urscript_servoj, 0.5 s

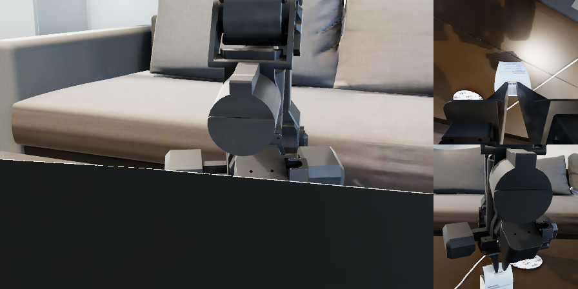R joints 11 110 87 -78 2 -14, 307 50 95, -19 -8 -98, 42 -91 -1, 12. Camera 862 225 351, -90 -35 -27, -36 93 0
servoj([0.1841, 1.9274, 1.5153, -1.3611, 0.0387, -0.2457])
rq_move(220)

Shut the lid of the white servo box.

servoj([0.1734, 1.8711, 1.4018, -1.2952, 0.0426, -0.2593])
